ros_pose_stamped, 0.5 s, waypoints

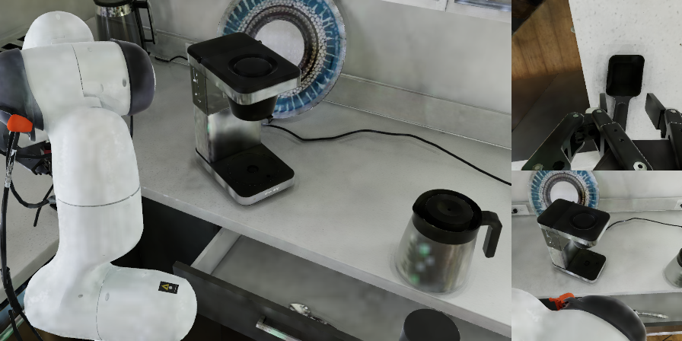R -224 508 59, 0 -1 -100, -76 65 0, 47. Camera 193 -501 909, 4 78 -63, 100 -5 0
pose: {position: {x: -0.2236, y: 0.5080, z: 0.0589}, orientation: {x: 0.416, y: -0.910, z: 0.002, w: 0.002}}
gripper: {position: 0.0475}

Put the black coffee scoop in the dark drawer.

pose: {position: {x: -0.2060, y: 0.5300, z: 0.0145}, orientation: {x: 0.420, y: -0.908, z: 0.001, w: 0.000}}
gripper: {position: 0.0480}
